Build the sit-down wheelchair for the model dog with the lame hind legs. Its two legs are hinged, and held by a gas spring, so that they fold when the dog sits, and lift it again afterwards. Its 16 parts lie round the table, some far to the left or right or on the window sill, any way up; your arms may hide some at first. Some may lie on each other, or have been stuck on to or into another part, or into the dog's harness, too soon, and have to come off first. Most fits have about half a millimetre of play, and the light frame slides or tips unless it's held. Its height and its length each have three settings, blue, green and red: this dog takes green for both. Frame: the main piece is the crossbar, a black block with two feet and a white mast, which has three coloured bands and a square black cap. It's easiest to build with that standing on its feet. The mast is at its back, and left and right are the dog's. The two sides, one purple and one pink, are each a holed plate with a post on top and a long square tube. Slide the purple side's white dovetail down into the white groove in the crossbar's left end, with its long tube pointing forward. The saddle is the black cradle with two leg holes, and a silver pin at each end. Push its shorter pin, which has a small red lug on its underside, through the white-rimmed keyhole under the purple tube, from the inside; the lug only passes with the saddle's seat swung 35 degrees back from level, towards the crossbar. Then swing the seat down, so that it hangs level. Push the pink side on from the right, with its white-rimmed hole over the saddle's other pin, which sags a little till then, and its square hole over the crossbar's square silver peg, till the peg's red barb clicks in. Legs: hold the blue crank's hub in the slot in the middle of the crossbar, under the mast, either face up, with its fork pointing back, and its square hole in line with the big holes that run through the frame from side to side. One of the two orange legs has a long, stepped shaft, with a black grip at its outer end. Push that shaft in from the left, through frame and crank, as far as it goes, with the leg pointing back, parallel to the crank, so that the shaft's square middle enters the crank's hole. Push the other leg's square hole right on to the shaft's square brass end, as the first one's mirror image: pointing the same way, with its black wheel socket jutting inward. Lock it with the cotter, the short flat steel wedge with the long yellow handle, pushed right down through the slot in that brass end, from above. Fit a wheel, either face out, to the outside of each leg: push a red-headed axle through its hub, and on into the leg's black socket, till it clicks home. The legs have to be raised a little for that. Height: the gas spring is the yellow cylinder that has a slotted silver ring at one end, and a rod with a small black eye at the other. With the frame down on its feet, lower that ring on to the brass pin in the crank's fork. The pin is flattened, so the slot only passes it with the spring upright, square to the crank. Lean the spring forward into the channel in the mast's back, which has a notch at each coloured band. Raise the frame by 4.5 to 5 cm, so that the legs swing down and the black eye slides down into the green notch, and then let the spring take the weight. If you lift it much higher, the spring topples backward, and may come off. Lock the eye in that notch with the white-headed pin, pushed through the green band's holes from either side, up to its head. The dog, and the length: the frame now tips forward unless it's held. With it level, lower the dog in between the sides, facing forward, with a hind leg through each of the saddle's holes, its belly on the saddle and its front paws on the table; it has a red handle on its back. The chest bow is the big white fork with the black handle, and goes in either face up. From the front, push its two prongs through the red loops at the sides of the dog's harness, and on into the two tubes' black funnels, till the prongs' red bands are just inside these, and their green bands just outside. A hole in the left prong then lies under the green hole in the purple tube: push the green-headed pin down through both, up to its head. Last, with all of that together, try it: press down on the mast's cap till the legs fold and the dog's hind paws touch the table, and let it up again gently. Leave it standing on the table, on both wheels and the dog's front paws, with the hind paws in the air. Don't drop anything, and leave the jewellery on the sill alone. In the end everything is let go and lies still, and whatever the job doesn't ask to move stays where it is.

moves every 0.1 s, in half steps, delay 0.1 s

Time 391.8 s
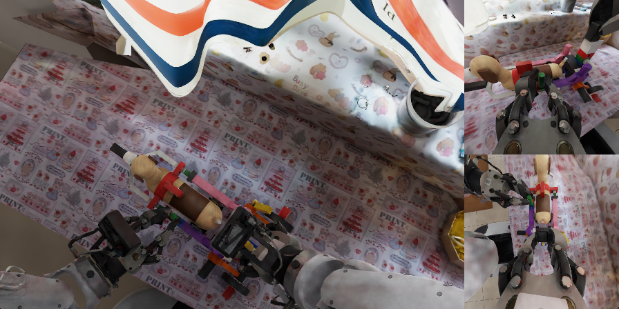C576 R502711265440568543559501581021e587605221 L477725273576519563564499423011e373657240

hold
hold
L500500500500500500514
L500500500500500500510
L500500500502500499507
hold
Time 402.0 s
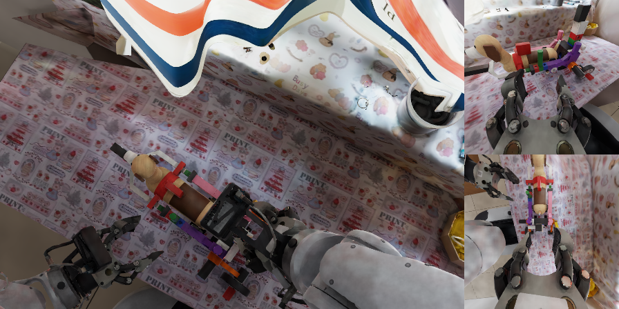C576 R507695266456584532559500581044e582586212 L467729265582518555556499417060e371652241

hold
hold
hold
hold
hold
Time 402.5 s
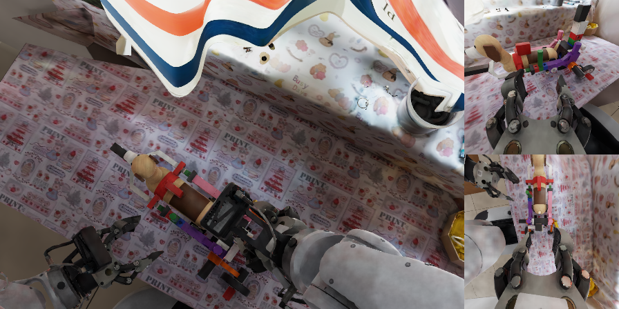C576 R507695266456584532559500581044e581586212 L467729265582518555556499417060e371652241

hold
hold
hold
hold
hold
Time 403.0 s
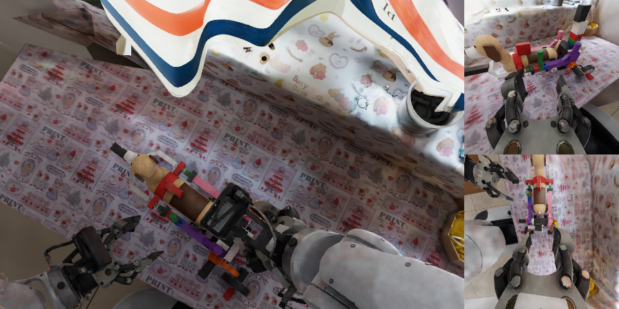C576 R507695266456584532559500581044e581586212 L467729265582518555556499417060e371652241

hold
hold
hold
hold
hold
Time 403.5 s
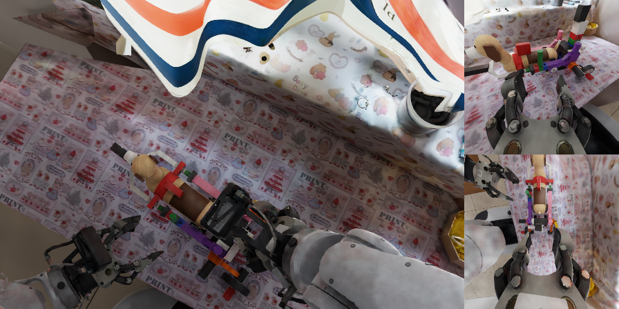C576 R507695266456584532559500581044e581586212 L467729265582518555556499417060e371652241

done
